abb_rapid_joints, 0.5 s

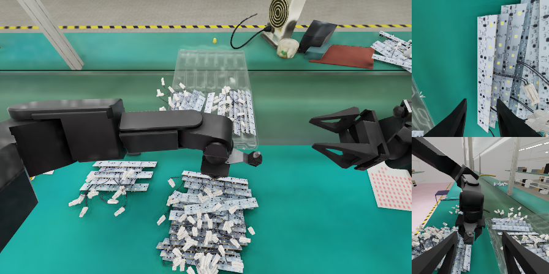R joints 1 39 -1 -99 -62 73 23, 403 -187 239, 18 98 0, 98 -18 -1, 56. L joints 52 -19 -90 98 56 -17 -84, 394 6 51, -9 0 -100, -99 14 9, 37. Torso joints 59. Base. Camera 217 26 544, 50 1 -87, 1 -100 -1
T_ROB_R: MoveAbsJ [1.5,39.4,-0.8,-99.3,-61.7,73.0,22.9], vmax, fine, tool0;
T_ROB_R: g_MoveTo 55.8;
T_ROB_L: MoveAbsJ [51.6,-18.9,-90.1,98.3,55.5,-16.6,-83.8], vmax, fine, tool0;
T_ROB_L: g_MoveTo 36.9;
Set_torso [58.9];
Set_base [0.0,0.0,0.0];

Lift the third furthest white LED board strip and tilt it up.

T_ROB_R: g_MoveTo 56.4;
T_ROB_L: MoveAbsJ [52.0,-18.6,-93.1,97.3,55.6,-15.9,-81.8], vmax, fine, tool0;
T_ROB_L: g_MoveTo 37.8;
